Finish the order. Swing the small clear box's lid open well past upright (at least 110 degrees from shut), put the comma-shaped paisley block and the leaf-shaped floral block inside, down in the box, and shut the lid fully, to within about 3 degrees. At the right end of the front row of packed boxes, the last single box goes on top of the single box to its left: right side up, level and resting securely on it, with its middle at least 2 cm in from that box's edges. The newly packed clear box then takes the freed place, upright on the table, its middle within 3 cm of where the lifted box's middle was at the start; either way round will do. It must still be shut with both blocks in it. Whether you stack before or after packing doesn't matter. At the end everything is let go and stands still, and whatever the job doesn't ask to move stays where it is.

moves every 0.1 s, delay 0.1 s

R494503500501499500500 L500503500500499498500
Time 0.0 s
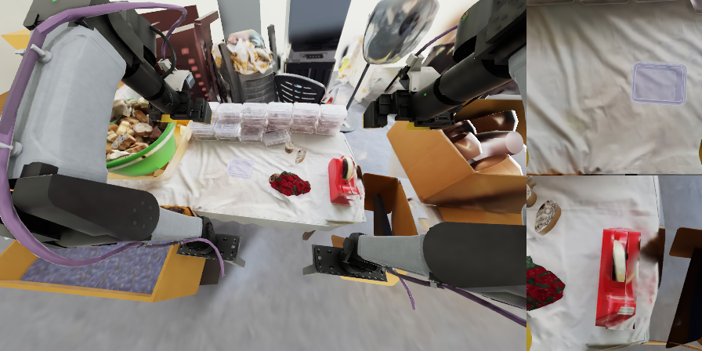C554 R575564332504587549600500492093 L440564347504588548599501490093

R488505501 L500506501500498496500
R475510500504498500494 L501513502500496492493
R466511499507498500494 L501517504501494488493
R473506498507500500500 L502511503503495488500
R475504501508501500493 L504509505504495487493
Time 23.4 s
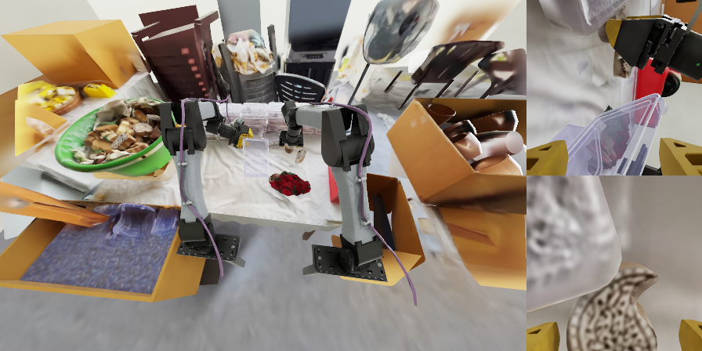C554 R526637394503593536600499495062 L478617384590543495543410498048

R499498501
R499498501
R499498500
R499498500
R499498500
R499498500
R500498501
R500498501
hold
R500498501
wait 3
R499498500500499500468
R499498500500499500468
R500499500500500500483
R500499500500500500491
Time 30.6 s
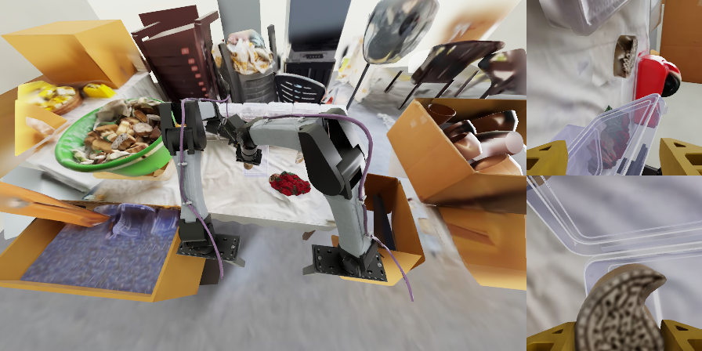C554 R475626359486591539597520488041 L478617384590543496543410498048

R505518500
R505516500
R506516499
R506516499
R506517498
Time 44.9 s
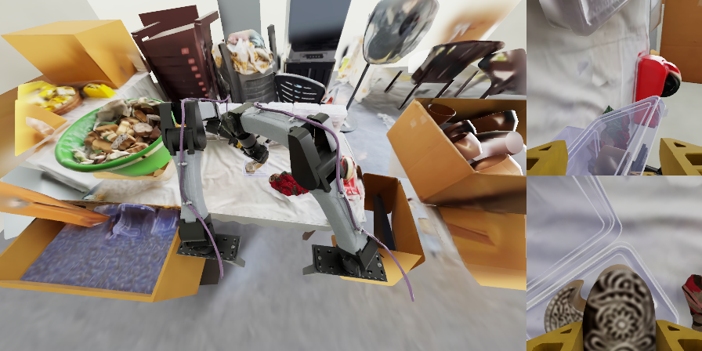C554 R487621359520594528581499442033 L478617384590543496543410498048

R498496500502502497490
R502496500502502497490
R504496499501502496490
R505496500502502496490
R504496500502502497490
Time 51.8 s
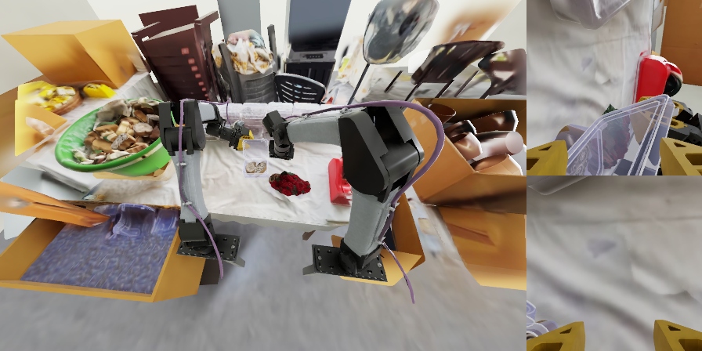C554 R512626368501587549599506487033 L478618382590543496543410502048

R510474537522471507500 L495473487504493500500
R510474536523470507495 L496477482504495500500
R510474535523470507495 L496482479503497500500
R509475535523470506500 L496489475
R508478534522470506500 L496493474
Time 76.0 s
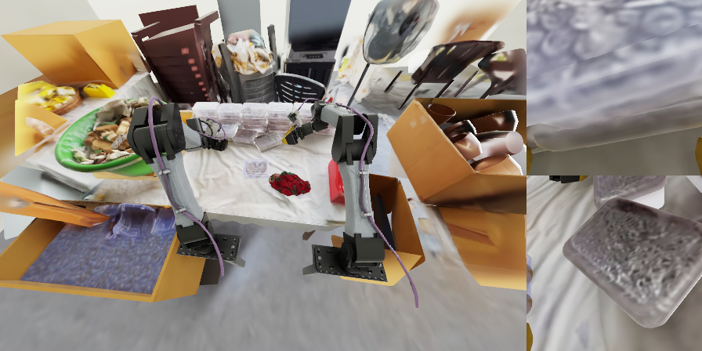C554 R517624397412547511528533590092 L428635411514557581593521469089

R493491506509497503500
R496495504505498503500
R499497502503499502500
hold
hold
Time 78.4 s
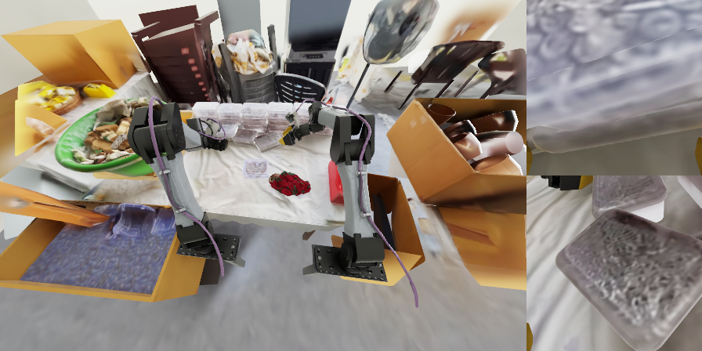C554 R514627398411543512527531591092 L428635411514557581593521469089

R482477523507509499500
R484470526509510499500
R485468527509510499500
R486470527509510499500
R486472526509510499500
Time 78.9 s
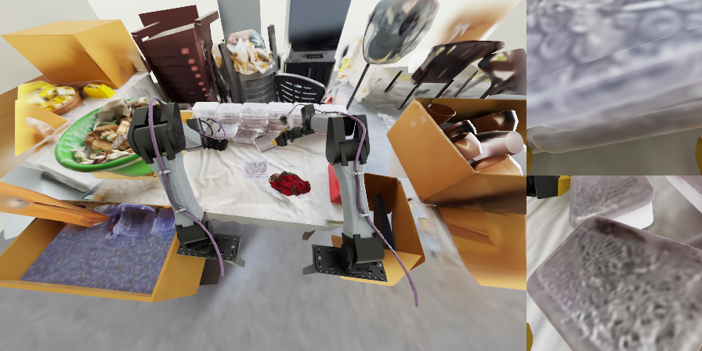C554 R507630402412544519535533588092 L428635411514557581593521469089

R485475525508509499500
R484478523507509499500
R483481523507508499500
R483484522507506500500
R486484519507505500500
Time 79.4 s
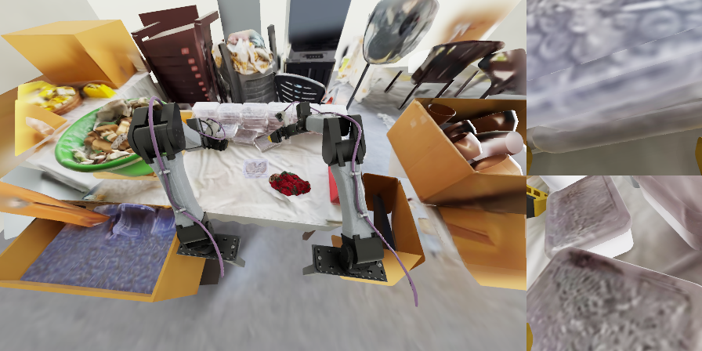C554 R502629408415545527543531585092 L428635411514557581593521469089

R490490516506503500500
R493498513505503500500
R495502512505503499500
R497505511504502499500
R497503509504502499500
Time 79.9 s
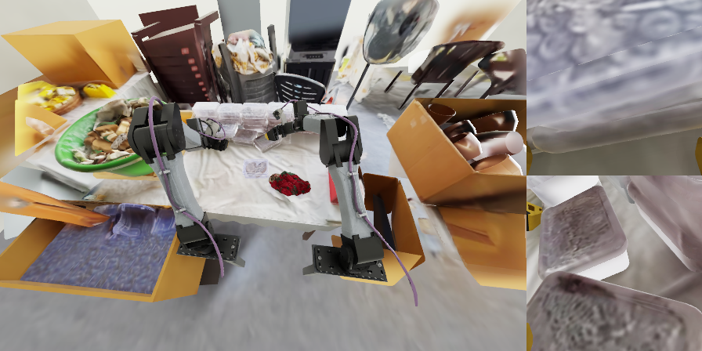C554 R499628411415544530545529585092 L428635411514557581593521469089

R498504509504502499500
R498503509504502499500
R498502508504502499500
R498504508504502499500
R499503508504502499500
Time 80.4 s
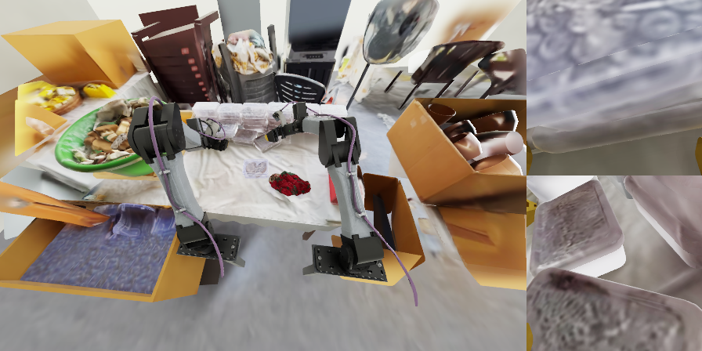C554 R499630411415544530545529584092 L428635411514557581593521469089

R499502507504502499500
R499502506503502499500
R499502506503502499500
R499502506502502499500
R499502506502502499500
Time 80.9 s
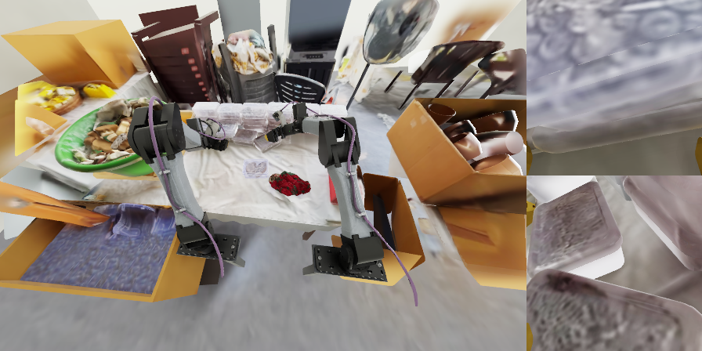C554 R499630411415543531545528585092 L428635411514557581593521469089

R499502505
R499501504
R499498503
R500497502
R500497502
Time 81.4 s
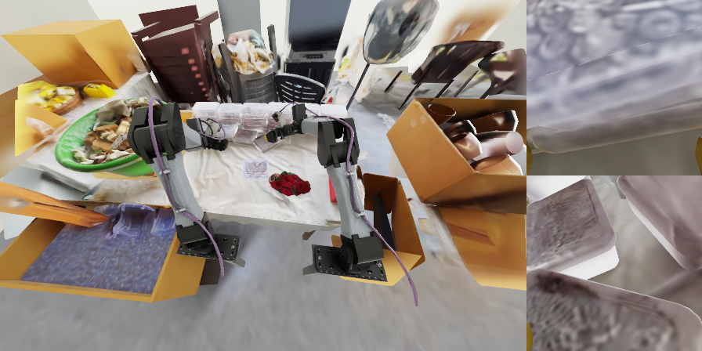C554 R498632412416544533547527584092 L428635411514557581593521469089

R500497501
R500497501
R500497501
R500497501
R500498500
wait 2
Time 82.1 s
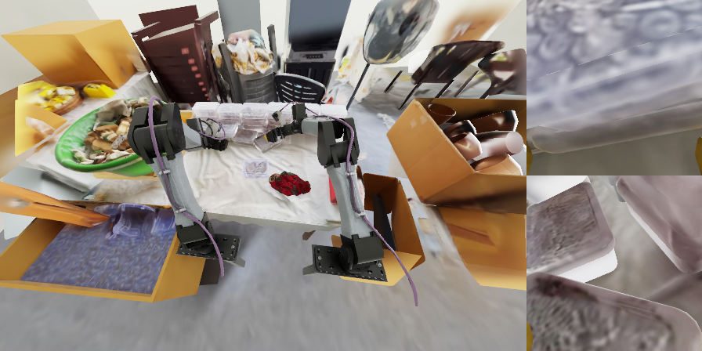C554 R498631413416543533547526584092 L428635411514557581593521469089

hold
R500499500500500499500
R500499500499500497500
R500499499499499495500
R499500499498499492500
R499504497497499491500
R499509495495499490500
R499512495495500492500
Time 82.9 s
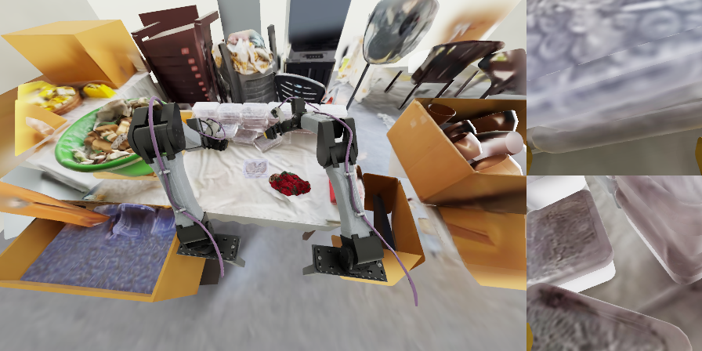C554 R498627414418547533548523585092 L428635411514557581593521469089

R500513495495500494500
R499513496496500496500
R497511497497500497500
R495509499498499498500
R493507500
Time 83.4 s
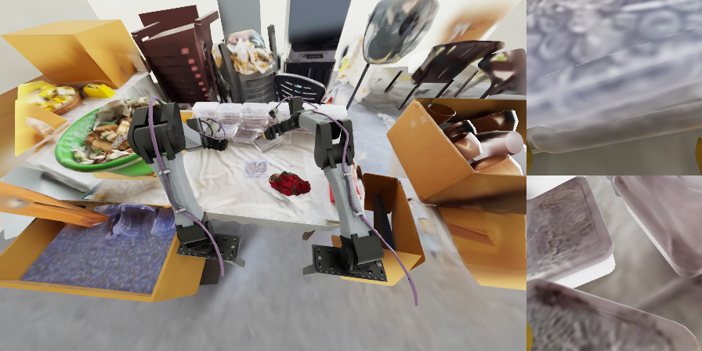C554 R497629414421552532549523584092 L428635411514557581593521469089

R493505500
R495506499
R497506498
R499505498
R500506498
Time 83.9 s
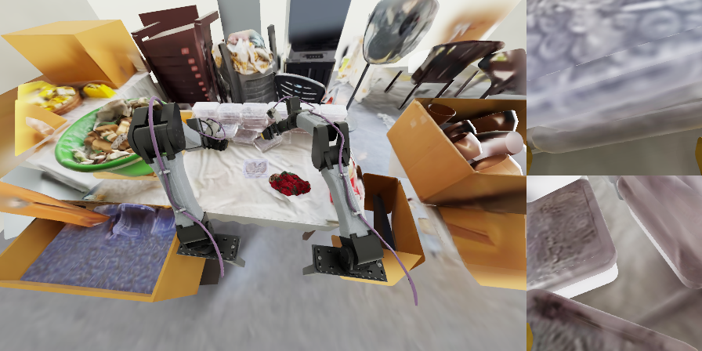C554 R495630415421552531548523584092 L428635411514557581593521469089

R501506498
R500505498
R500504498
R500503499
hold
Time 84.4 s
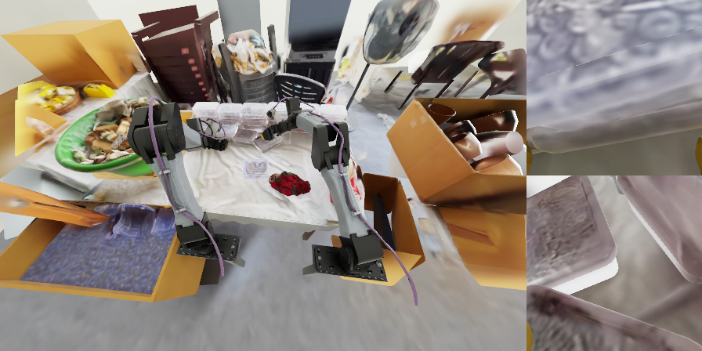C554 R495631414421554531549524584092 L428635411514557581593521469089

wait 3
R503499499
R506498498
R508498493501498500500
R510497489501497500500
R510491487502496500500
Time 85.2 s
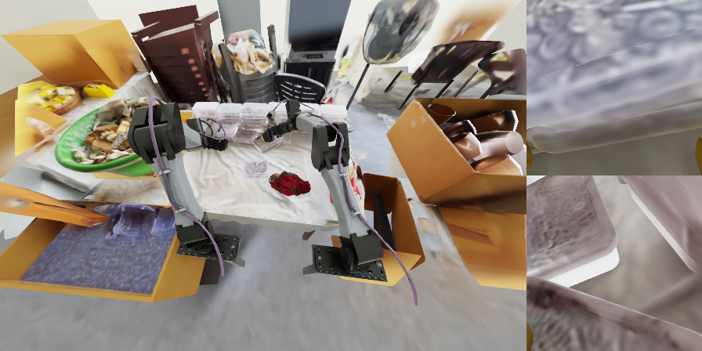C554 R495633413421554529548525584092 L428635411514557581593521469089

R512491485501495499500
R514491484500494499500
R515491482500494500500
R516491480499494500500
R516492479499494499500
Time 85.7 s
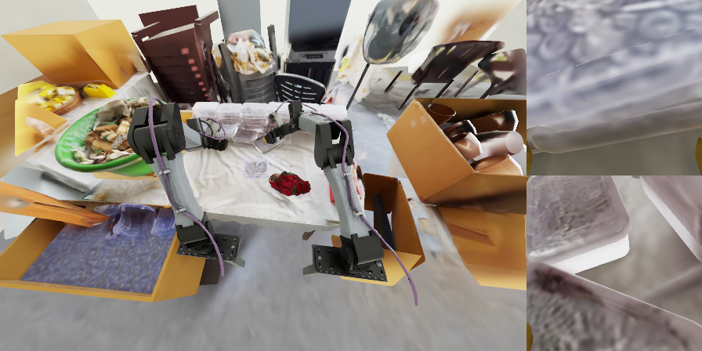C554 R498633410420553526543523587092 L428635411514557581593521469089

R515491480499494500500
R514491479499494500500
R514491478498494500500
R514491478498494500500
R514491478498494500500
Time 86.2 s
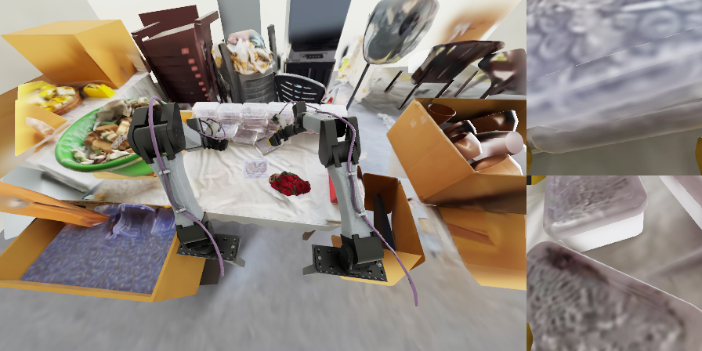C554 R501633405418553521538522590092 L428635411514557581593521469089

R514491477498494500500
R514491477499494500500
R513491476499494500500
R513490477499494500500
R512490478499494500500
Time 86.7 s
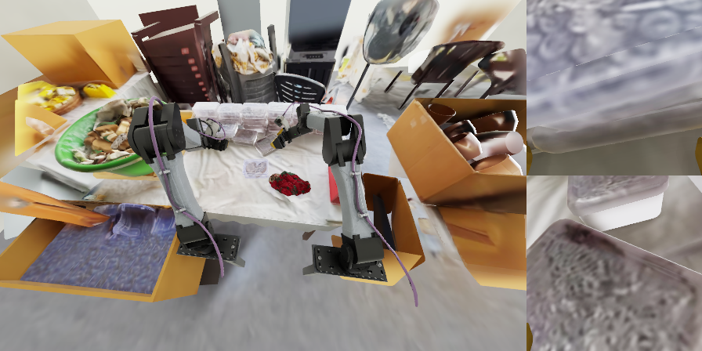C554 R505633400417553516532522592092 L428635411514557581593521469089

R510490481499495500500
R509490482498496500500
R508490482498496500500
R508486483499496501500
R507485486500497501500
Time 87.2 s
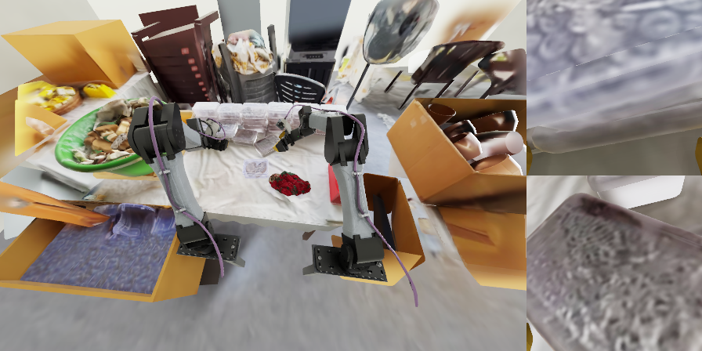C554 R507634396417555511527523593092 L428635411514557581593521469089

R507483487500498502500
R506480488501498502500
R505478490501498503500
R504475493502498503500
R503474495502499503500
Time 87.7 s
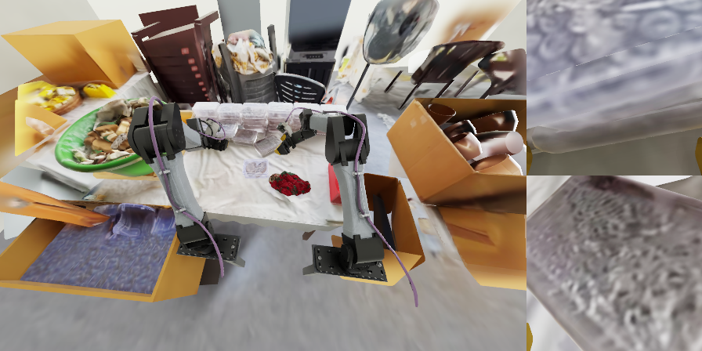C554 R509637393418556508525524594092 L428635411514557581593521469089

R503474495502499503500
R502474496502500503500
R502474496501500503500
R502475497502500503500
R501482499501500503500
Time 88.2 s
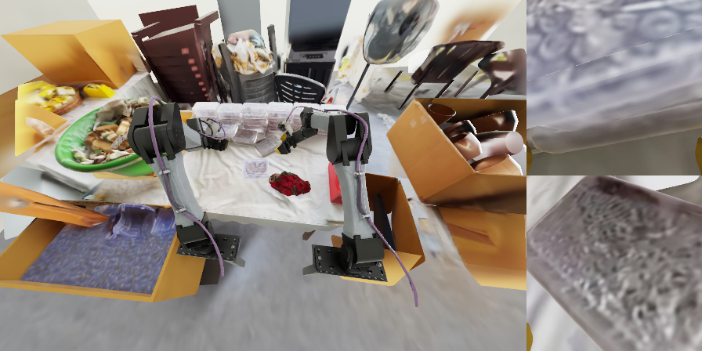C554 R509633392417556508525523594092 L428635411514557581593521469089

R501493498
R500503498
R500506498
R500505499
R500505500
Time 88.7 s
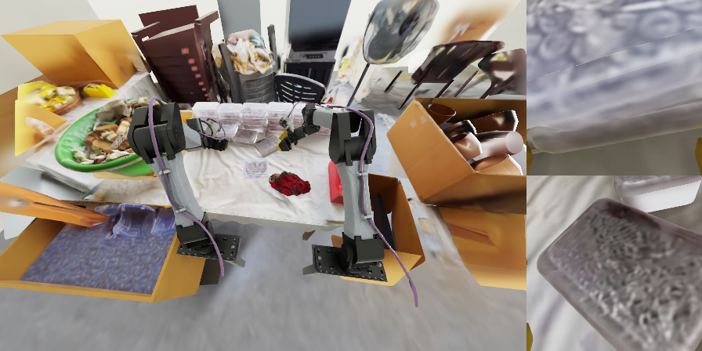C554 R510629392416553509524523594092 L428635411514557581593521469089

R500505500
R500504500
R500504500
R500504500
R500504500
R500504500
R500504500
R500504500
R500504500
R500504500
R500504500
R500503500
R500503500 L501500500
R500503500 L502500500
L503501500
L505501500
L508501500
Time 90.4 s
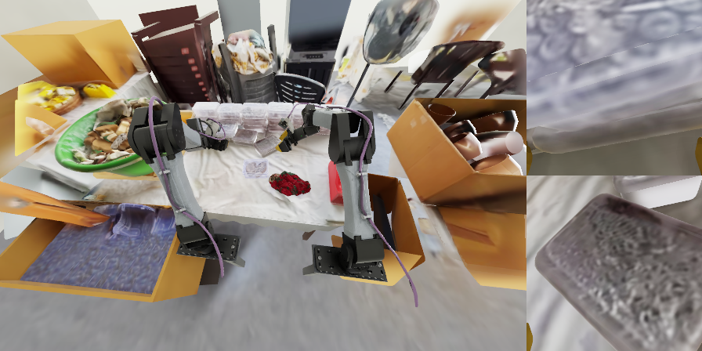C554 R510630391416554508524524594092 L428635411514557581593521469089

L510501500
L511501500
L513501499
L515501499
L517501498
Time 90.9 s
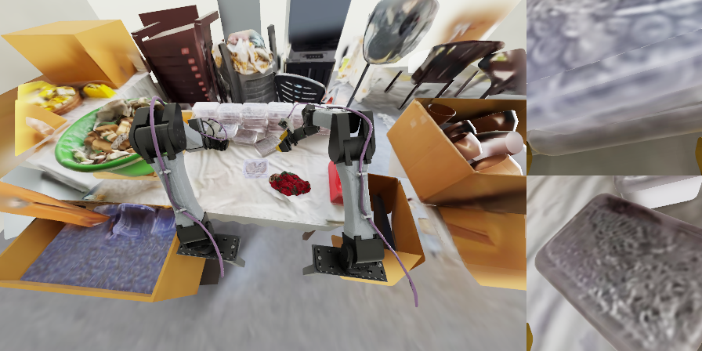C554 R510630391416554508524524594092 L429635411513557581593523470089

L517501498
L517501497
L517501496
L517501496498501498500
L517501496498501498500
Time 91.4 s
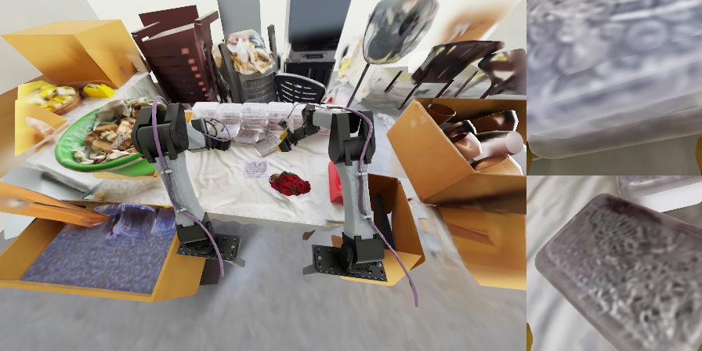C554 R510630391416554508524524594092 L431635412512556582593524470089

L516500495497502498500
L514500495497502498500
L512500495497502498500
L511500495497502498500
L511500495497502498500
L511500495497502498500
L511500495497501498500
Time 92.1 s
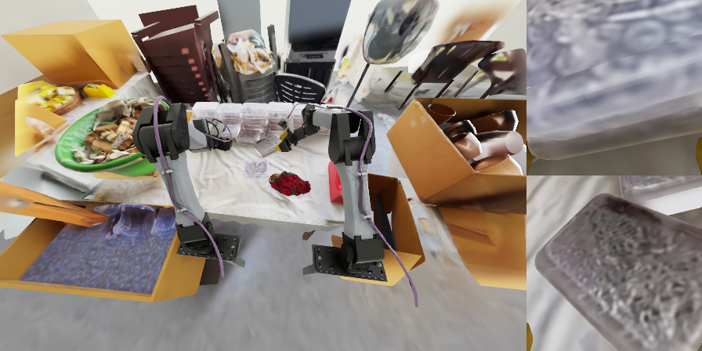C554 R510630391416554508524524594092 L433635412512556582593523470090

L509500496498501498500
L504500497
hold
L498499500
hold
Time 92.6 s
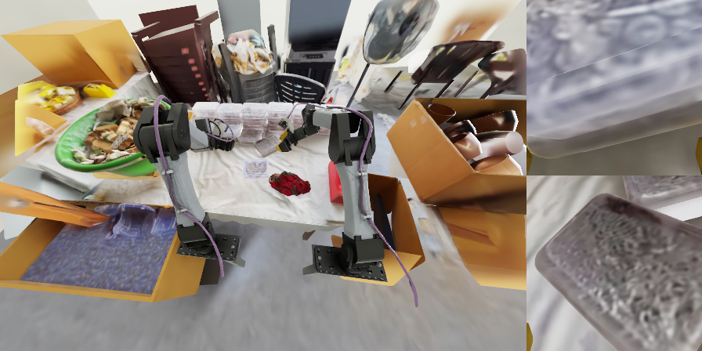C554 R510630391416554508524524594092 L436635411514557581593521469090

hold
L498500500
L498499500
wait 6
L496499498
L494499496
L494498492
L493497490
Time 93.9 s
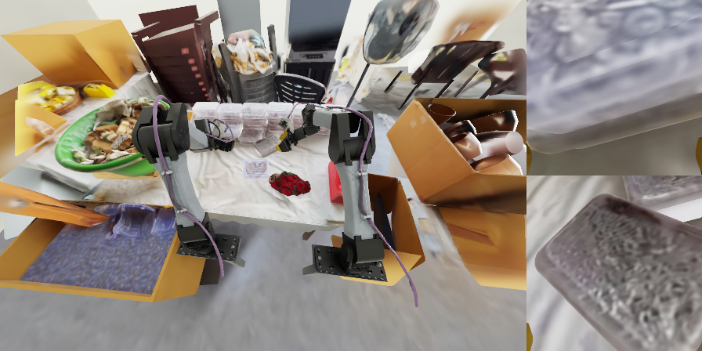C554 R510630391416554508524523594092 L436635409515558580593520468090

L497493489500500501495
L500487491501500502495
L512483491500500501480
L523483490498501500483
L533487490495501499473
